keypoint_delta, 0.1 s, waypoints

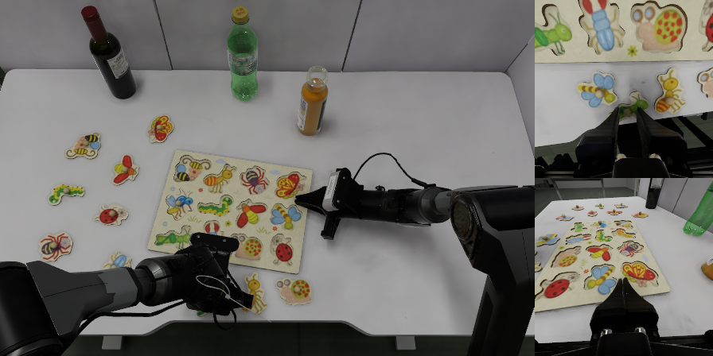R 79 830 350, -85 47 24, 28 0 96, 0. L -88 827 150, 0 100 0, 98 0 -18, 27. Camera 847, 1 90 43, 100 -1 0

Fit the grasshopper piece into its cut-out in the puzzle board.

R502504499505508501505508501 L499506500498500497498499498
